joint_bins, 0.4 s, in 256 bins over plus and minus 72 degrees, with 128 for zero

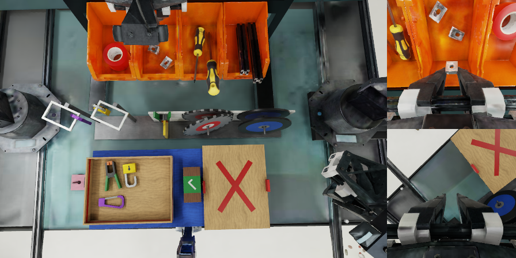R joints 49 -25 28 -1 72 0, -209 -285 241, -20 17 -96, 66 76 0, 20. L joints 21 14 -13 8 86 110, 187 69 223, 14 0 -99, 0 100 0, 17. Camera -147 -6 682, 16 -2 -99, -2 -100 2

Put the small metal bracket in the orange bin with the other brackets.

128 128 128 128 128 128 82 128 129 139 128 115 126 0
